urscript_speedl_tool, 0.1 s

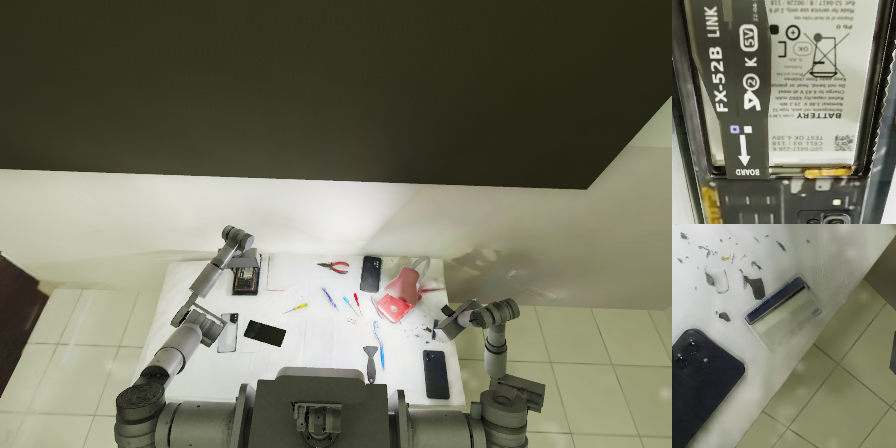R 409 1238 447, -2 95 32, 78 -18 59, 80. L -361 1396 715, 1 100 1, 100 -1 3, 80. Camera 1435, 1 82 57, 100 -2 0

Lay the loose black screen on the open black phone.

speedl(in_tool([0.000, 0.000, 0.000, 0.00, 0.00, 0.00]), a=5) # right
rq_move(0) # right
speedl(in_tool([0.000, 0.000, 0.000, 0.00, 0.00, 0.00]), a=5) # left
rq_move(0) # left
